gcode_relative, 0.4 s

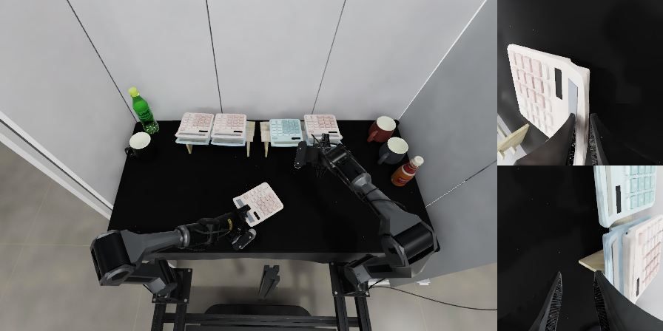R 366 -202 186, 56 0 -83, 82 -16 56, 26. L 192 57 69, 45 -43 -78, -41 68 -61, 10. Camera -128 41 985, 50 -1 -87, -3 -100 -1

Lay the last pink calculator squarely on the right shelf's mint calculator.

T1 G91 G1 X0.0 Y0.0 Z0.0 A0.0 B0.0 C0.0 S27.4
T2 G91 G1 X16.5 Y-21.6 Z1.1 A0.4 B1.5 C5.7 S0.0
